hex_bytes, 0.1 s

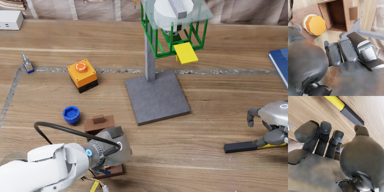R 288 797 475, -16 98 10, 4 10 -99, 40, tips -52 -134 240, -50 -185 240, -11 -127 172, 11 -127 167, 23 -134 139. L -114 813 414, -43 78 46, 74 1 67, 67, tips -82 127 220, -82 209 221, -32 148 127, -13 150 125, 2 166 111. Camera 892, -2 80 61, 100 2 0

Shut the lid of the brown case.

8008008008008008009018008008008008008008008008008008008008008008008F27B57D983274C76A0007E87BD7EA7DB8577DF800800800800800800800800800
